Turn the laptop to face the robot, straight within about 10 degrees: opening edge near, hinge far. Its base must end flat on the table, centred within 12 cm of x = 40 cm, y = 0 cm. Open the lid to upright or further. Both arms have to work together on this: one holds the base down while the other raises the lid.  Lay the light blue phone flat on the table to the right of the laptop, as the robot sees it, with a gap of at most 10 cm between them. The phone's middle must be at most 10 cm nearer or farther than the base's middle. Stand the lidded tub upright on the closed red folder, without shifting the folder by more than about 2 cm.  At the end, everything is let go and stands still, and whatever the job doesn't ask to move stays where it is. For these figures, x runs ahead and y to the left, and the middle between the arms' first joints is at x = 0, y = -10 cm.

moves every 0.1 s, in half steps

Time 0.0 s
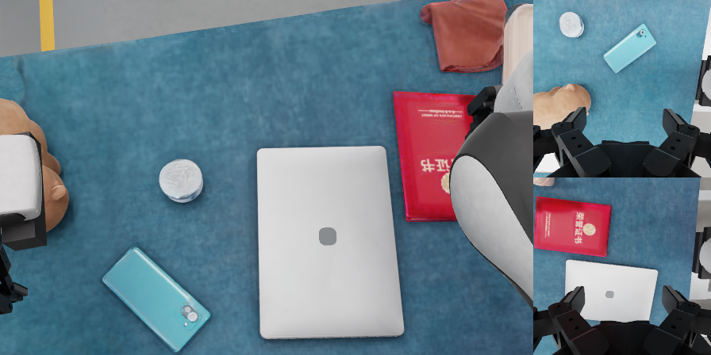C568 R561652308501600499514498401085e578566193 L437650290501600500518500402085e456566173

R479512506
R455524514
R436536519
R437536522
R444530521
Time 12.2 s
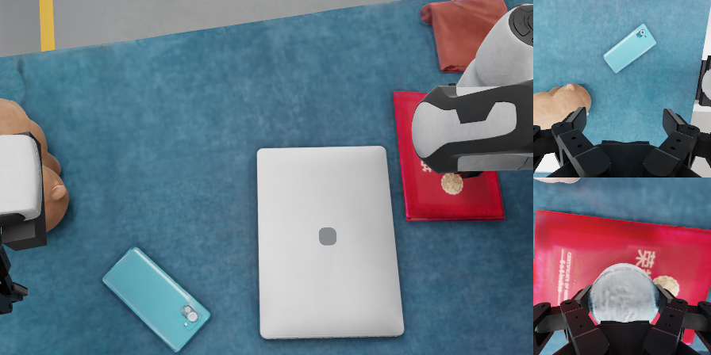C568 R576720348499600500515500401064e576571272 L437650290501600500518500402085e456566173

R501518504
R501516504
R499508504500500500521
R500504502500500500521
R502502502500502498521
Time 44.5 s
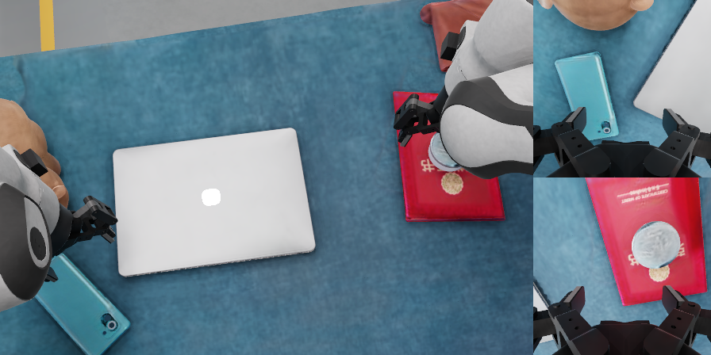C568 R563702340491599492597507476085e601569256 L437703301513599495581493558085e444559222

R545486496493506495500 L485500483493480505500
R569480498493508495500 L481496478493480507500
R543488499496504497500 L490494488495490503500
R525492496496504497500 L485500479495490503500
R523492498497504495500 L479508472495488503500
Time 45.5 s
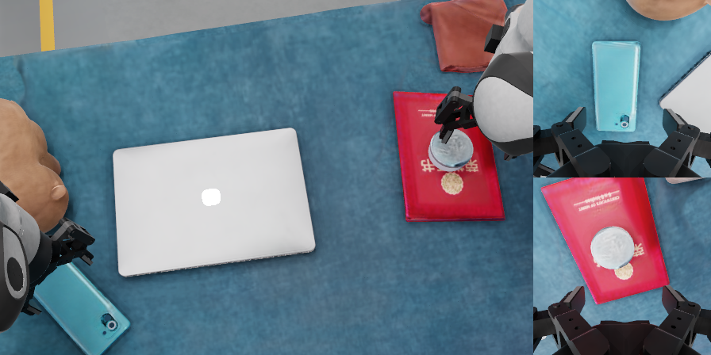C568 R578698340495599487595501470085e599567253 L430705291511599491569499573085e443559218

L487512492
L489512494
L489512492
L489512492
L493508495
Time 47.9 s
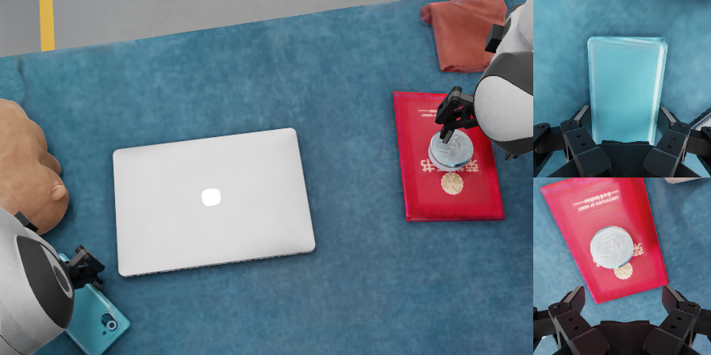C568 R578698340495599487595500470085e599567252 L429725288510599491568500573072e447565242

L499498496500500500460
L499500496500500500460
L498500498500500500460
L498500498500500500460
hold
hold
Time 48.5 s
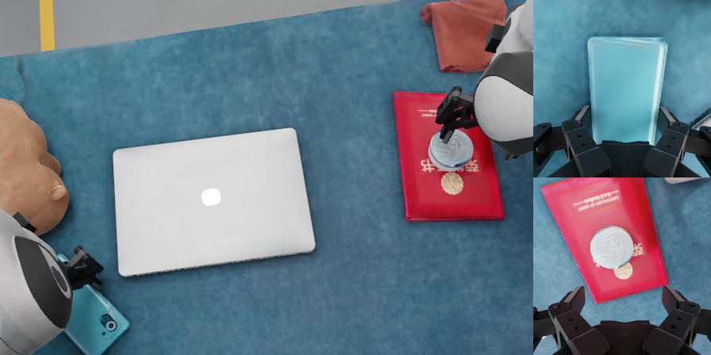C568 R578698340495599487595500470085e599567252 L429725288510599491568500573071e446565241

hold
hold
L502470500
L506440501
L515420507
L523428510
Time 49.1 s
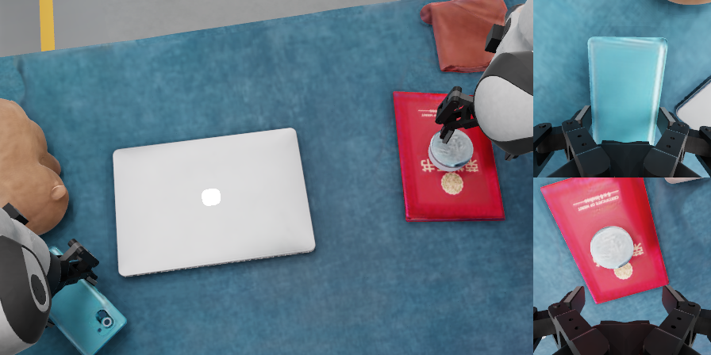C568 R578698340495599487595500470085e599567252 L430714288510599491568499573071e444561228

L513468506
L508492503
hold
L501500506
L501498506
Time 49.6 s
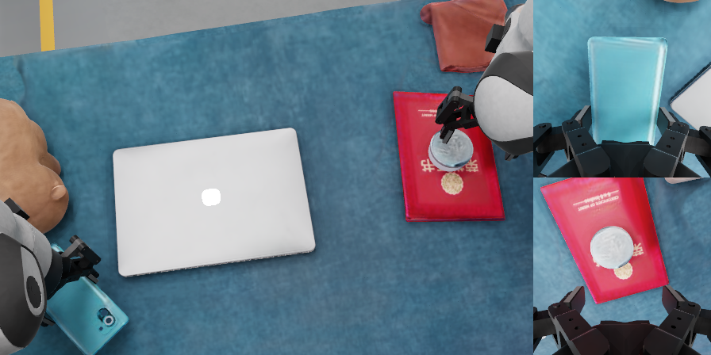C568 R578698340495599487595500470085e599567252 L432712288510599491568500573071e443560224

L501498506
L501498504
hold
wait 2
L527500511500506500490
L553500521500510500490
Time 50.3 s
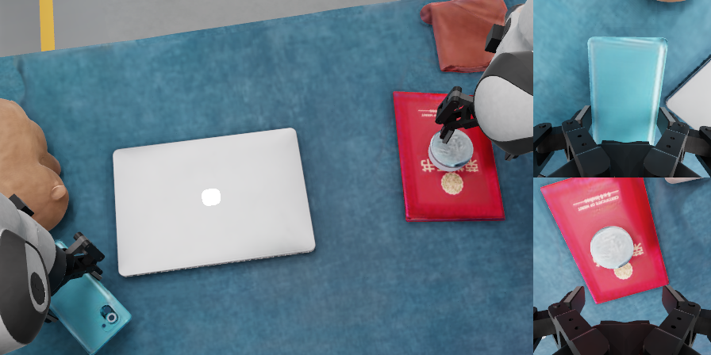C568 R578698340495599487595500470085e599567252 L435711290510599491570500571071e444560224

L574500529500512500490
L568500528498512500490
L560498527500512500490
L539498519500506500490
L544500518500506500490
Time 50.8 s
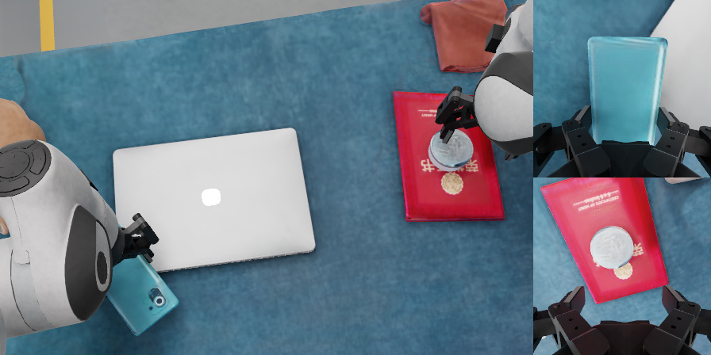C568 R578698340495599487595500470085e599567252 L451711296509599490577500564071e449561228

L549500521500510500490
L568498528500514500490
L547500520500508500490
L540500517500506500490
L547498520500510500490
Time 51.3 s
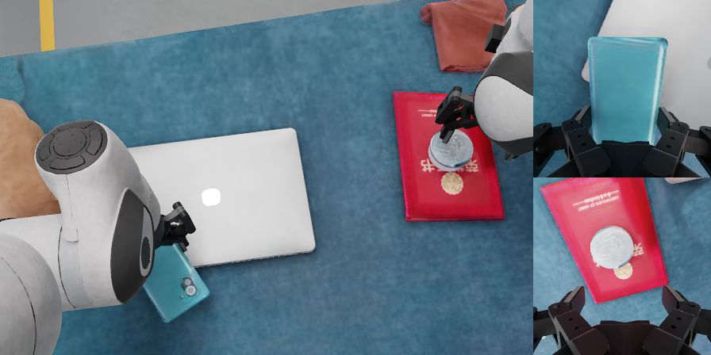C568 R578698340495599487595500470085e599567252 L464711302508599489583499556071e453562232

L570498529500512500490
L549500521498506502490
L539500519500508502490
L545498522500512500490
L570498529500512500490
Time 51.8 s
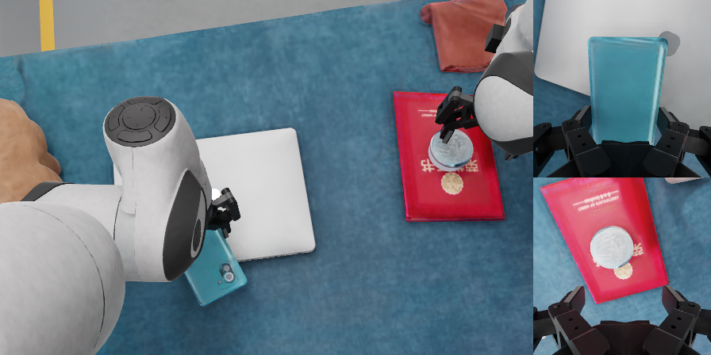C568 R578698340495599487595500470085e599567252 L479711308507599488588500547071e458564237

L548502518498506500490
L539500519500508500490
L545496522500510500490
L568496530500512500490
L547500520500508502490
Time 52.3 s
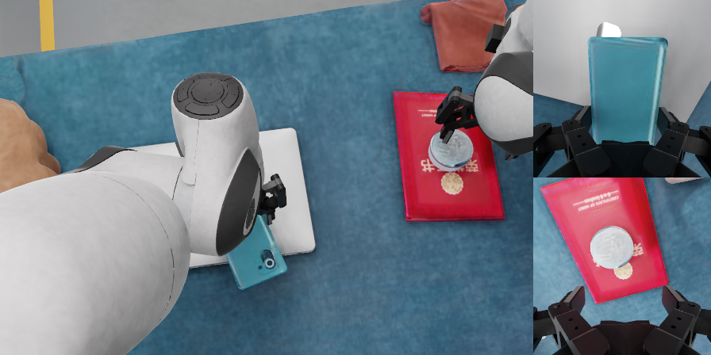C568 R578698340495599487595500470085e599567252 L494711313506599487592500539071e464567242

L537500521500508502490
L543498522500510502490
L568496530500512500490
L547500520500508500490
L537500521500508500490
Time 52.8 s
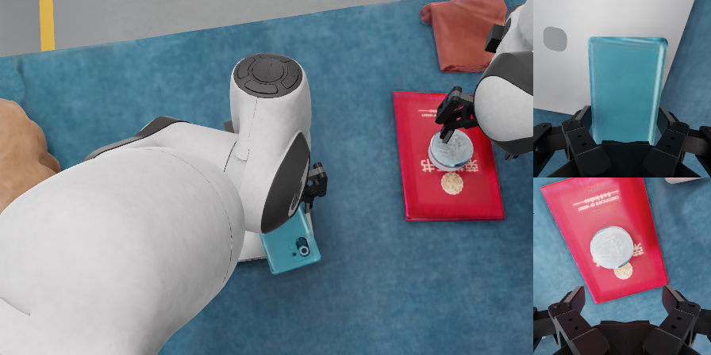C568 R578698340495599487595500470085e599567252 L506711318505599487595499531071e469571247

L545496524502510502490
L568496530500512502490
L548500518500508502490
L537500523500508500490
L542498526502512500490
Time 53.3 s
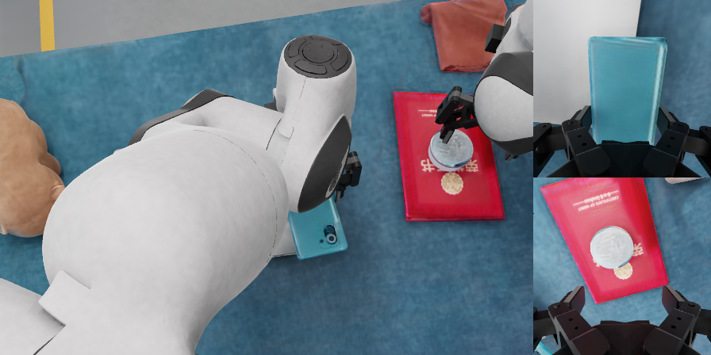C568 R578698340495599487595500470085e599567252 L519711324504599487598499522071e474575251

L568498530500514500490
L547502520500508502490
L533518520500504502490
L529530519500504502490
L539536519500506500490
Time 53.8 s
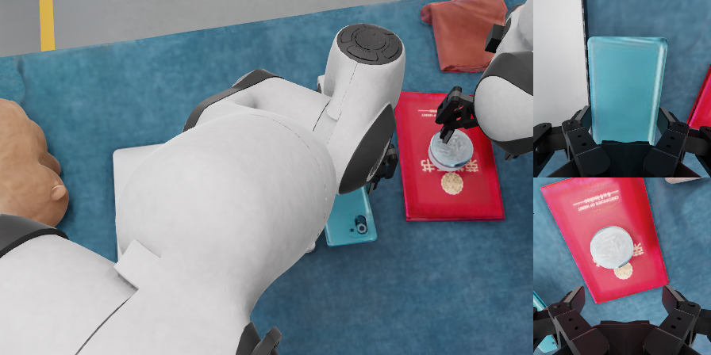C568 R578698340495599487595500470085e599567252 L532715329502599486599500514071e480582257

L530526515
L510516512
L503516509
L501524504
L503522505
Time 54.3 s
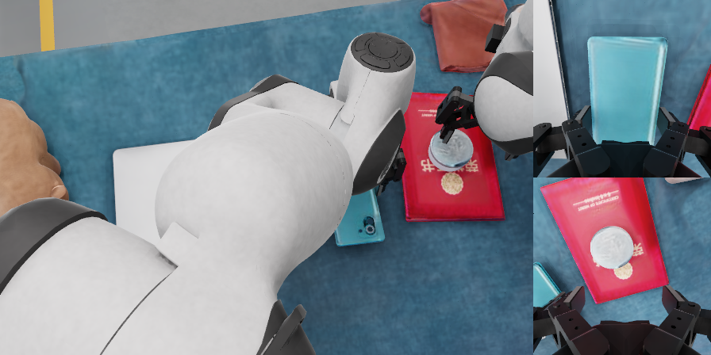C568 R578698340495599487595500470085e599567252 L535722330502599485599500513071e483587261

L503510505
L501506504
L499510504
L497516504
L499514504
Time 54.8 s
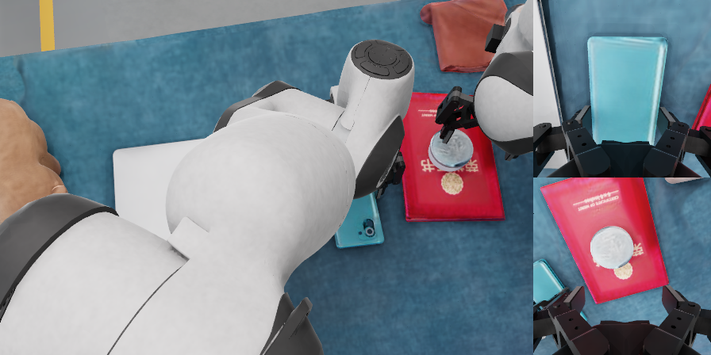C568 R578698340495599487595500470085e599567252 L535725330502599486599500514071e484589262

L499506504502500500514
L499500504502500500514
L499500504502500500514
L498500502502500500508
hold
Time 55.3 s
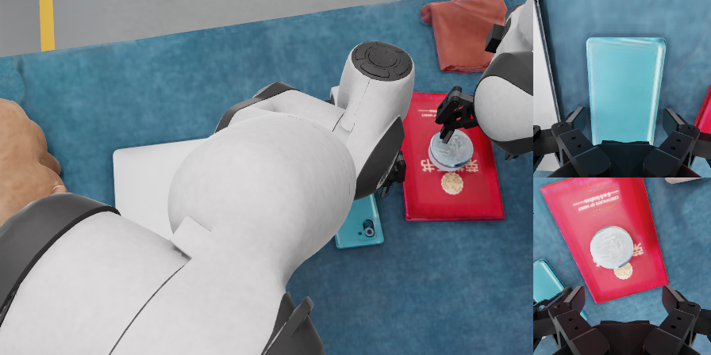C568 R578698340495599487595500470085e599567252 L535726331502599486599500513085e484589262

hold
hold
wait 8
L500470500
L500440500
L500446500
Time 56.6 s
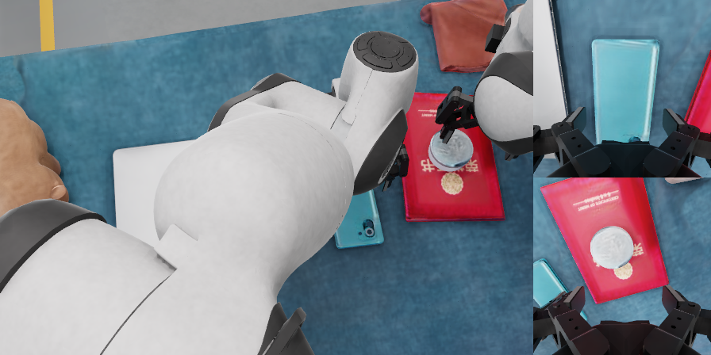C568 R578698340495599487595500470085e599567252 L535720331503599487599499514085e483586260

R483506505 L476464484
R466510510 L457482470
R459512513 L451472467502502500500
R457512515 L451474467
R450514518 L448498462504500501500
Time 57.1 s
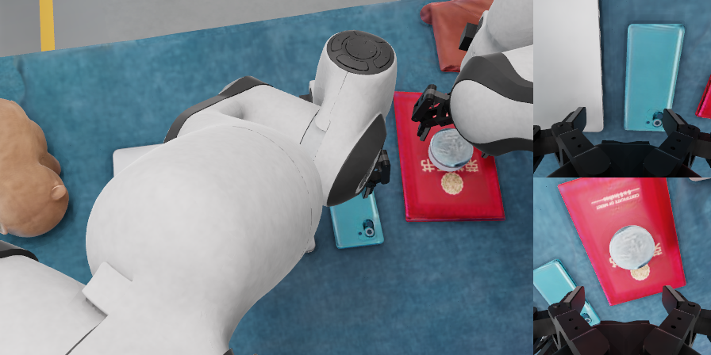C568 R569700342495599487595500470085e599569258 L525712324501599488599500513085e476576252

R438518520 L438514459
R461510514 L458506474
R465510514 L462498475
R458514517 L457500470502502500500
R436518519 L439506457504500501500
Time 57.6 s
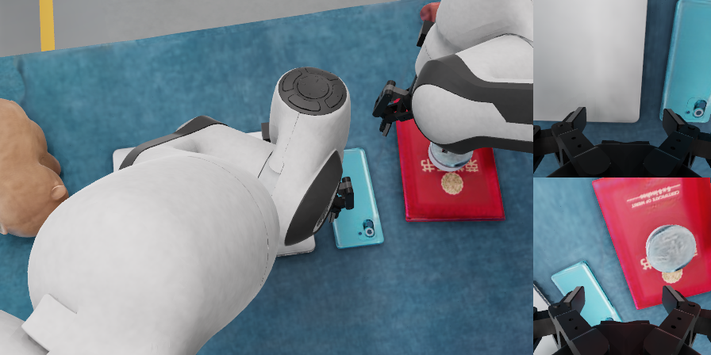C568 R555704346495599487595501470085e599573266 L512713315501599489599501513085e471571247

R455512514 L458502472
R465508516 L462502475
R458514517 L454504472502502500500
R436518519 L436504458
R457512513 L456500472
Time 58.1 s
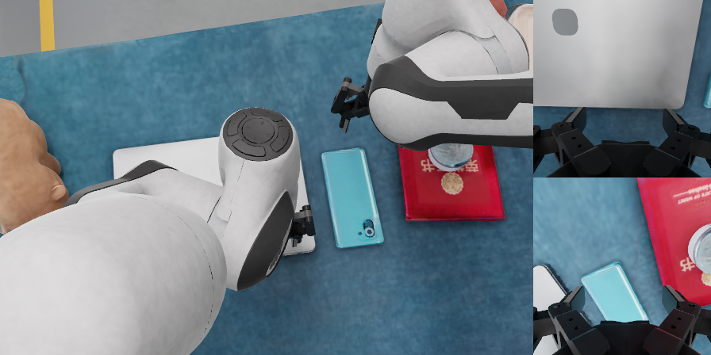C568 R542708349495599487595501470085e596577275 L499714307501600492599501513085e466567241

R465508516 L464504475502500498500
R458512517 L458512472504500499500
R435518521 L438518459
R455512512 L460508473
R463508516 L476508486
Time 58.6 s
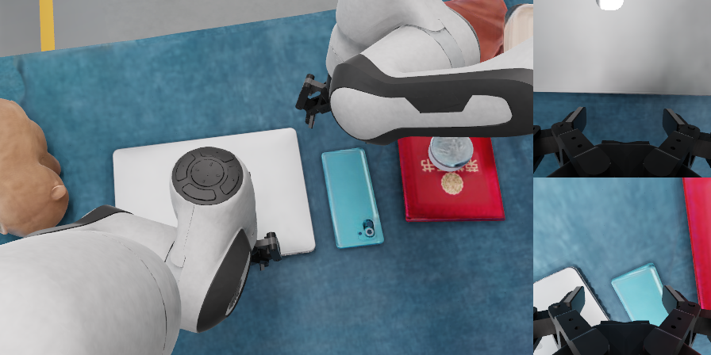C568 R530711352495599487595500470085e592582282 L488717299501600494599500513085e462564237

R454512518 L478514486
R433518521 L467522478
R436518519 L477514490
R454510520 L498504502
R462510518 L507500505
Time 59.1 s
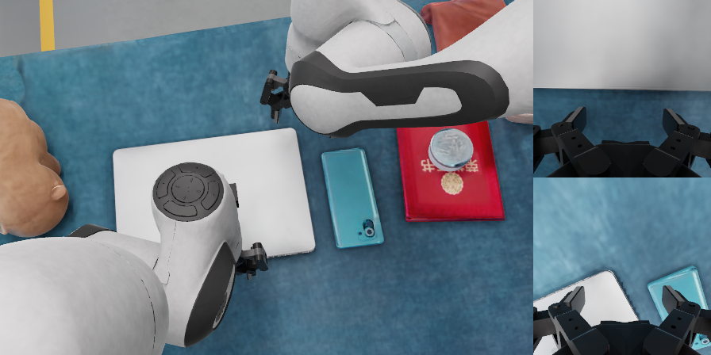C568 R516714356495599487595500470085e586588289 L483719297501600494599500513085e461564237

R467508513
R476506510
R482502509
R484502509
R484504507
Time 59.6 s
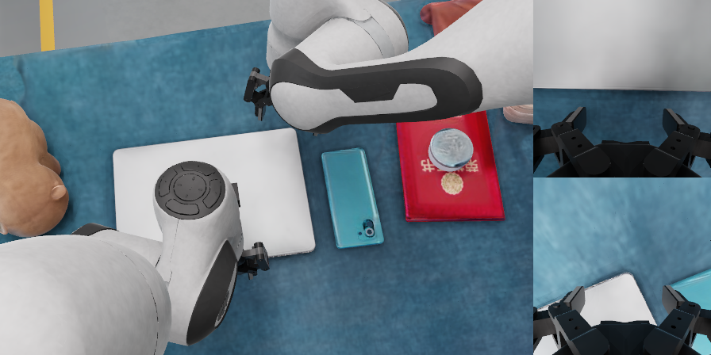C568 R510716358495599487595500470085e582591293 L484720297501600494599500513085e462565238

R485502505
R487502506
R486502508
R489502506
R495500505
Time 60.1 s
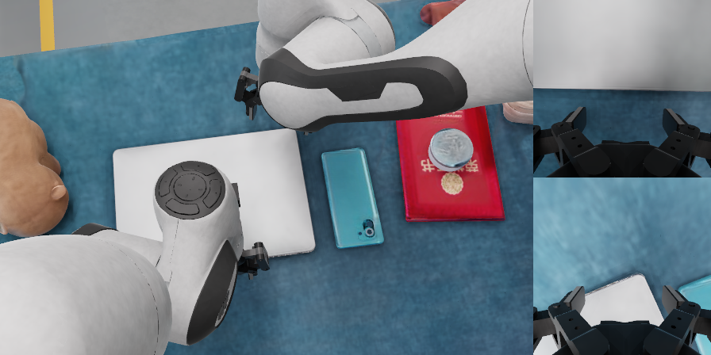C568 R507717359495599487595500470085e580593294 L484720297501600494599500513085e462565238

hold
hold
hold
hold
R498516502 L499512504
R496536501498500500500 L497526506
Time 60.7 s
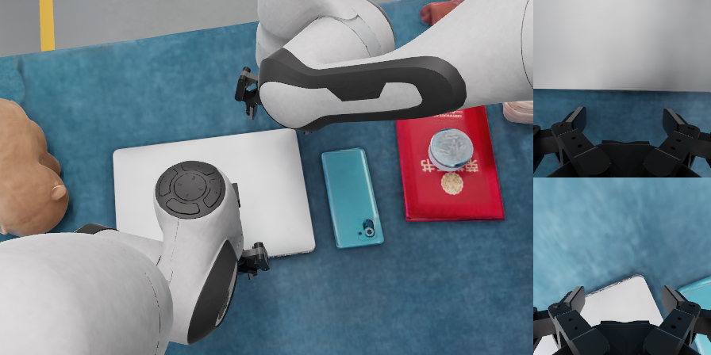C568 R507719359496599486595500470085e580594295 L483721297501600493599500513085e462565239

R496544501 L496536510
R497538504 L496534510
R499516496 L498518514
R494506487 L499506516
R491502480 L499498518
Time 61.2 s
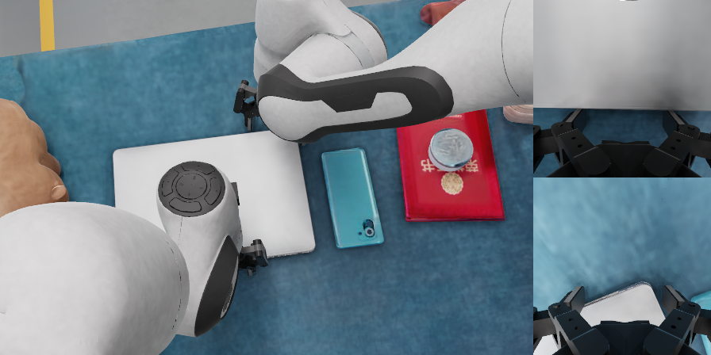C568 R506725358496599486595500470085e579597297 L483726300501600494599500513085e465569246

R495500481 L497500516
R500498490 L498496514
R501500496 L498492514
L498486514
L496480511506500501500
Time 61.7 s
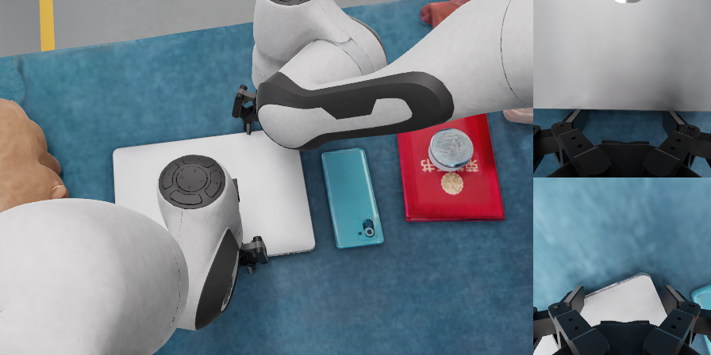C568 R506725356496599486595500470085e579596296 L483726300501600493599500513085e464569245

L496472511510500502500
L498470512512500502500
L498468514514500500500
L498468514514500500500
L497464516516500501500
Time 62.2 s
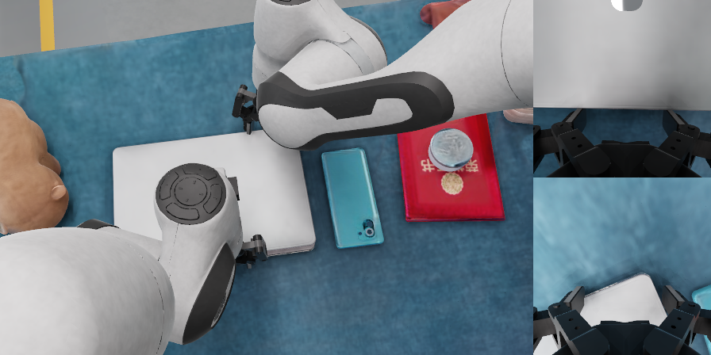C568 R506725356496599486595500470085e579596296 L483719301500600501599500513085e462565239

L497464518516498503500
L497462518516498503500
L497462518514500500500
L497464520510500500500
L497468518508500499500
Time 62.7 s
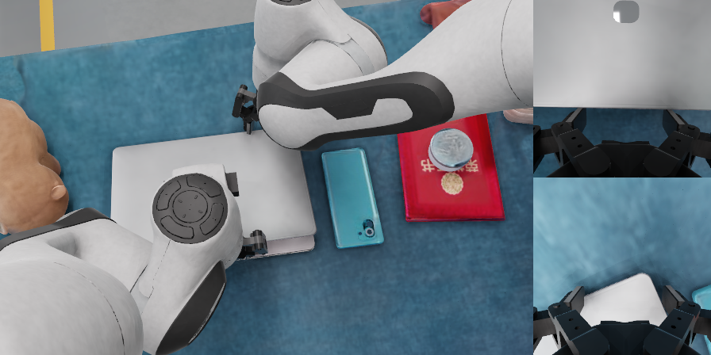C568 R506725356496599486595500470085e579596296 L483712303499599510599500513085e459562232

L497474516
L498482514
L498484514
L498484514504498501500
L497478516
